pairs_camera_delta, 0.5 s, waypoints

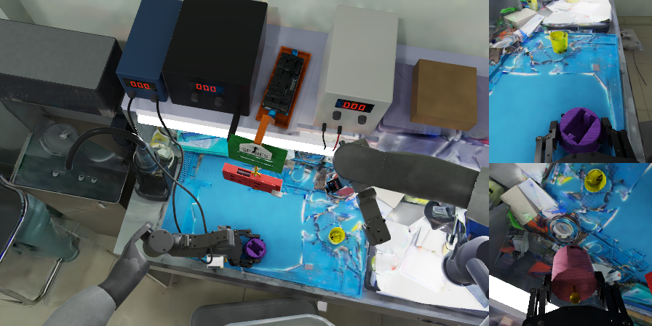R 227 45 930, 13 16 98, -91 41 6, 55. L 28 224 1084, 92 12 36, 2 93 -37, 57. Camera 1163, 0 -37 -93

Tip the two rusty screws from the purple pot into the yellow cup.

R: position x=+0 y=+0 z=+0 grip=-9 | L: position x=+1 y=+1 z=+6 rotation rx=-0.1 ry=+0.2 rz=-0.3 grip=+14
